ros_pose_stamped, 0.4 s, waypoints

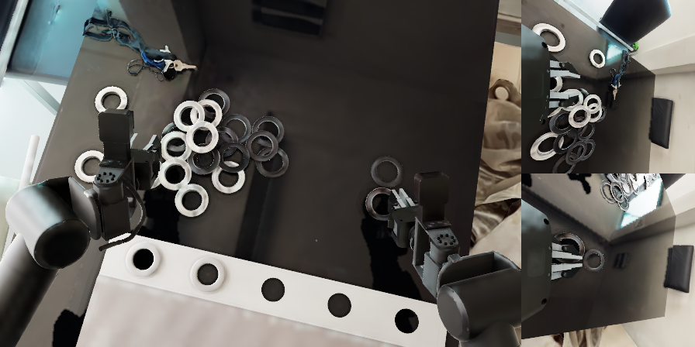R 435 -212 36, 62 22 -75, 34 -94 0, 10. L 421 279 87, 69 11 -71, 14 -99 -1, 30. Camera 185 3 968, 25 6 -97, 22 -98 0
right_pose: {position: {x: 0.4348, y: -0.2125, z: 0.0364}, orientation: {x: -0.921, y: -0.160, z: -0.349, w: 0.059}}
right_gripper: {position: 0.0098}
left_pose: {position: {x: 0.4206, y: 0.2791, z: 0.0873}, orientation: {x: -0.924, y: -0.062, z: -0.377, w: 0.032}}
left_gripper: {position: 0.0296}

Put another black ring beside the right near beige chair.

right_pose: {position: {x: 0.4348, y: -0.2123, z: 0.0364}, orientation: {x: -0.922, y: -0.160, z: -0.349, w: 0.059}}
right_gripper: {position: 0.0000}
left_pose: {position: {x: 0.4432, y: 0.1581, z: 0.0597}, orientation: {x: -0.906, y: -0.042, z: -0.420, w: 0.021}}
left_gripper: {position: 0.0301}
